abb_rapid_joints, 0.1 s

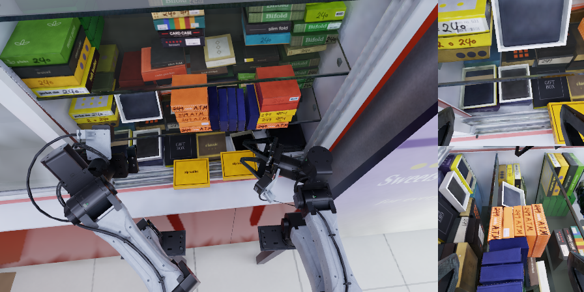R joints 1 28 24 4 -65 -90, 177 -75 286, 41 91 0, 0 0 100, 97. L joints 41 40 67 -66 34 26, 194 277 314, 85 1 -53, 0 -100 -2, 97. Camera -147 15 896, 50 -2 -87, -5 -100 -1
T_ROB_R: MoveAbsJ [1.3,27.7,24.0,4.2,-64.7,-89.5], vmax, fine, tool0;
T_ROB_R: g_MoveTo 96.9;
T_ROB_L: MoveAbsJ [41.4,40.4,66.6,-66.0,33.6,26.2], vmax, fine, tool0;
T_ROB_L: g_MoveTo 97.2;

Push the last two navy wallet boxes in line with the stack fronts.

T_ROB_R: MoveAbsJ [-0.6,25.1,22.3,2.0,-67.9,-89.1], vmax, fine, tool0;
T_ROB_R: g_MoveTo 98.2;
T_ROB_L: g_MoveTo 98.0;
